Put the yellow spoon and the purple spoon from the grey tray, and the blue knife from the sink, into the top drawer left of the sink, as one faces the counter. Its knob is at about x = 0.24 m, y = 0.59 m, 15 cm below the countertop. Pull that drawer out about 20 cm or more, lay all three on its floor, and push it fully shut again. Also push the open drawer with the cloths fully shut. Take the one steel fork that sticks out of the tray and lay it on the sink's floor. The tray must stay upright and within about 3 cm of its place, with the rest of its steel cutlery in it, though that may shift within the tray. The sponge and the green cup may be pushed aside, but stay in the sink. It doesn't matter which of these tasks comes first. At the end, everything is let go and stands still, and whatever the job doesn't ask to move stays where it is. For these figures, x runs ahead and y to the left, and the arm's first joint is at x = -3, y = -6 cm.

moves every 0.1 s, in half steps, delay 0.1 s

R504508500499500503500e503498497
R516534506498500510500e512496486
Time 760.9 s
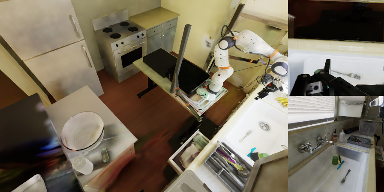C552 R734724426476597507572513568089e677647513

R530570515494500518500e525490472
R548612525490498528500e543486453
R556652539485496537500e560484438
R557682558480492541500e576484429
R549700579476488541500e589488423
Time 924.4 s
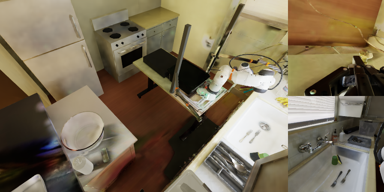C552 R816823581537590524557458571000e765715464

R577496426481520480500
R580496427481520480500
R582498426483520479500e500486504
R584498426483520479500e500490504
R585498425483522479500
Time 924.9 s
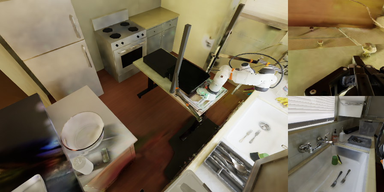C552 R826823569546588509560462570000e764711464

R585498423483522479500
R585496423482520477500
R585496423482520477500e502500506
R585496425482520477500e505506507
R584496426482520477500
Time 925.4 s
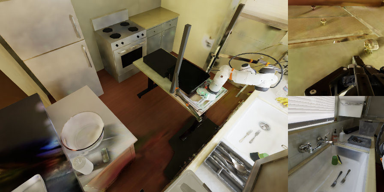C552 R834823558553585496563464568000e764710464

R583498430484518478500
R579500436488516481500
R566500450491512484500e505522502
R561500459492510486500e504524498
R555500466495508487500
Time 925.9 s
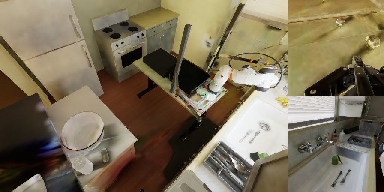C552 R843823548559579484566465567000e764710464

R546504476498508490500
R544506477499506492500
R543508478499506492500
R540508481500504494500e501538487
R542508480500504494500e499542483
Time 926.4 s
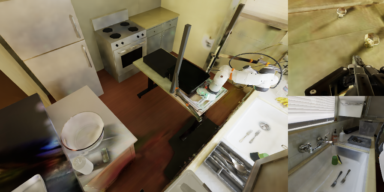C552 R846822544560577481566465566000e764710463

R542508480502504495500
R541508478
R541508478
R537508484
R532508489
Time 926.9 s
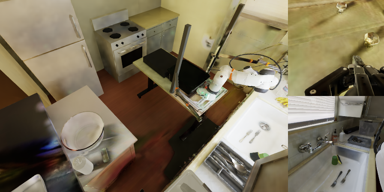C552 R849822541561577480567464565000e764712461

R530508494
R527508497
R527508497
R527508497
R525508498
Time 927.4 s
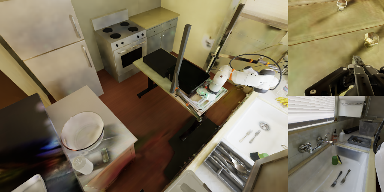C552 R850822540561576480567464565000e763713461

R519508499
R517504495
R512502493
R511498491
R509496490
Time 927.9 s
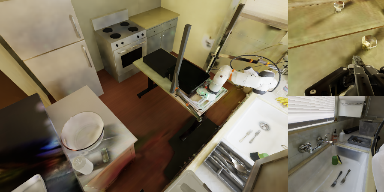C552 R852824542561577481566463565000e764716460

R509496490
R508496488
R508496488
R508496488
R508496488
R508496488
R508496488
R495496504
R482496519
R468494533500498500520
R456494549501498502520
R453494548503496503517
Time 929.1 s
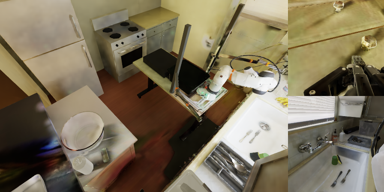C552 R852824542562577481567462565008e764717460

R445494554504496505540e501504502
R441496551508496508534e498506496
R438496548508494508533
R442498538506494508523
R445498530506494508540
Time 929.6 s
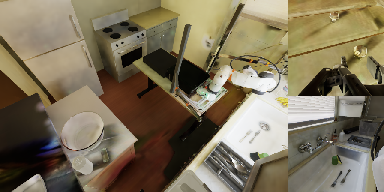C552 R848823549561578485566461565050e764719461

R447496529506496508538
R447496529506496508534
R444498532507496510528
R444498532507494510519
R442498531507494512510
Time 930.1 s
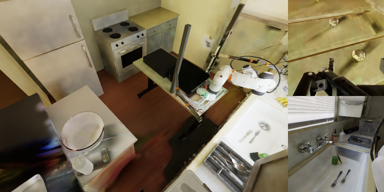C552 R846822551560579487565461565083e764720460

R446500527507494510500
R449500524507496510500
R453500522506496508500
R455500521504496509500
R457500522504496509500
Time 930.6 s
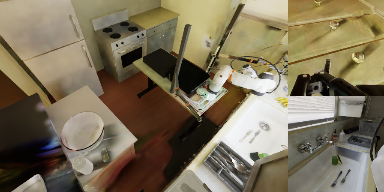C552 R844822552559580489565461565089e763720459

R457500522504496509500
R464500517504496505500
R476498510
R489498500
R498496494
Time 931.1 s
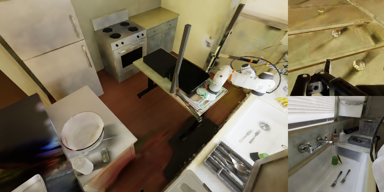C552 R839822555556582492565462566089e763720459

R504496494
R505496496
hold
hold
hold
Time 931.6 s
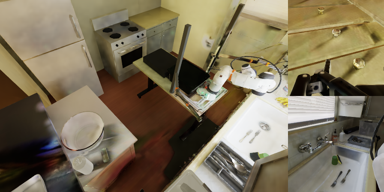C552 R839821555557582492565462566089e763718458

R498504501
R501504502
hold
R502502504
R503500503
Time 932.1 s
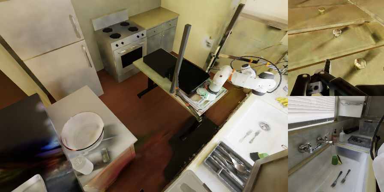C552 R838822554557582492565462565089e763718458

R503500503
R504500500
R504500500
hold
hold
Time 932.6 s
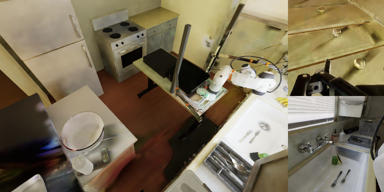C552 R838822555557582491565462565089e763718459

hold
hold
hold
hold
hold
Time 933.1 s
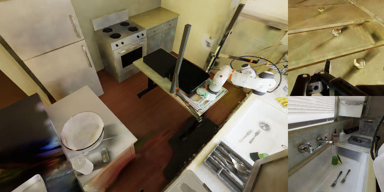C552 R839822555557582491565462565089e763718459

hold
hold
hold
hold
hold
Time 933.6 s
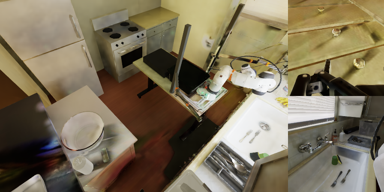C552 R839822555557582491565462565089e763718459

done
